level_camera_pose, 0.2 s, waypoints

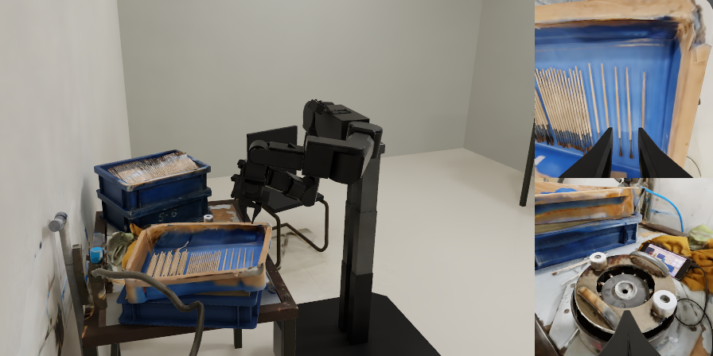R -133 769 1915, -53 26 -81, -84 -1 55, 0. L -57 680 1492, -14 98 13, 99 15 -7, 20. Base. Camera 942, 0 34 94, 100 0 0
R467692729447526419416499555000 L486670623486598513599515493020 B500500500

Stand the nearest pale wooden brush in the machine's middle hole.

R467692729447527419416499554000 L486672623490599513599511493020
